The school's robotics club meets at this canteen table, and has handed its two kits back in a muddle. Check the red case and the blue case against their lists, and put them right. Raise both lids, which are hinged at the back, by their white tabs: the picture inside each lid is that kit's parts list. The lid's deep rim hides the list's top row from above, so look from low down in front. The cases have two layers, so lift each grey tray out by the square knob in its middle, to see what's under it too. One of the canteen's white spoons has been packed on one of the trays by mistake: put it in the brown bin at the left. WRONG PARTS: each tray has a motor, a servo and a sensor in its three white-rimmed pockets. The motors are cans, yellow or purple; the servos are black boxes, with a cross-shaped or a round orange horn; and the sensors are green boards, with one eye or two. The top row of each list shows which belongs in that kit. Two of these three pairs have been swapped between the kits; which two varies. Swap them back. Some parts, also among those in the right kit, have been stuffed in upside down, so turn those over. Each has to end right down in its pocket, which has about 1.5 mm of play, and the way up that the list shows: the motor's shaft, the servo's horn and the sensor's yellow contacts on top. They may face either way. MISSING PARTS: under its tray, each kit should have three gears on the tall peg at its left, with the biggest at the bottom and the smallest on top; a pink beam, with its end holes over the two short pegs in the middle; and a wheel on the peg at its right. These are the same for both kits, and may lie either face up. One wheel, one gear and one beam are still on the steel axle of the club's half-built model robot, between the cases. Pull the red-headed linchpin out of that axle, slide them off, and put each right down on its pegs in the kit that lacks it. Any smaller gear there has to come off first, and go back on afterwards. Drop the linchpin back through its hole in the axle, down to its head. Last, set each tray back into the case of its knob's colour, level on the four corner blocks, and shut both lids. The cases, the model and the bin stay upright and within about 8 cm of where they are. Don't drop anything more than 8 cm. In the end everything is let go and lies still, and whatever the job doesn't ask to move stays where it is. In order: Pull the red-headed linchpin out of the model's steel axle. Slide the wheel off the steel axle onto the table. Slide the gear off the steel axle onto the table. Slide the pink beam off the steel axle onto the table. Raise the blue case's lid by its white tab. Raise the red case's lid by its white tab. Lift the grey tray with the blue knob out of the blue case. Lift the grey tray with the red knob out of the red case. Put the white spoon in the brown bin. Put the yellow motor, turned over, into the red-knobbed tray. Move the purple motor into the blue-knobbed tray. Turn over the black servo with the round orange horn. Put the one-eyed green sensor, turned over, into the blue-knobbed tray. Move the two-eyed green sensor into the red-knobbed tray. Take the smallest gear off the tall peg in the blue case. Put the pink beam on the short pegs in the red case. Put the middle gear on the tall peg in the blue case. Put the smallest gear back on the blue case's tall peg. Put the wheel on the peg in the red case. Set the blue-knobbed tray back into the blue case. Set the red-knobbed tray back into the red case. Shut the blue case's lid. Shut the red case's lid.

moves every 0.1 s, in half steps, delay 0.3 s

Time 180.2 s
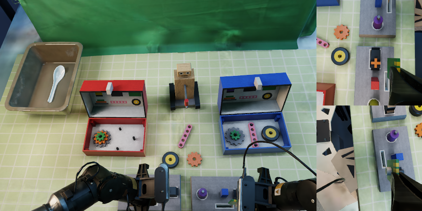C561 R536688279457590508511496599004 L482691283544590504499505400005

R477514512501492503497 L475514491
R483516508 L484516491
R486516507 L489518491
R488518503 L490518493
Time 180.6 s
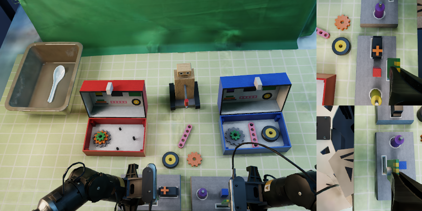C561 R533691280456590505503496600004 L477693284544590504499505400005

R488520501 L493520497
R491522500 L494520499
R493516501 L494516499
R492510503 L495512498
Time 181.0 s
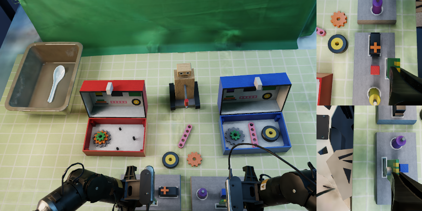C561 R532694280456590504502497600004 L476695283544590503497504400005

R492506503 L495508498
R492504503 L495508498
R493504501 L495508496
R493504501 L495508496
